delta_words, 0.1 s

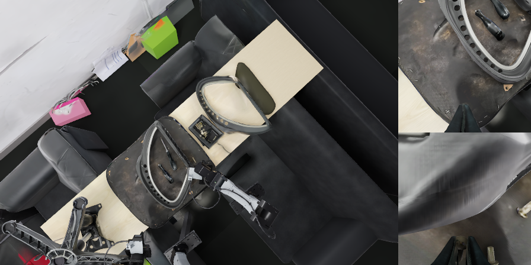R 1 1395 -107, -40 91 6, 9 -3 100, 10. L -261 1181 -373, -1 72 69, 100 -1 3, 0. Camera 1466, 0 100 8, 100 0 0

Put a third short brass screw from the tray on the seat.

R right 2 down 4 near 9 tipnear 1 ccw 1 close 10 L right 0 tipaway 0
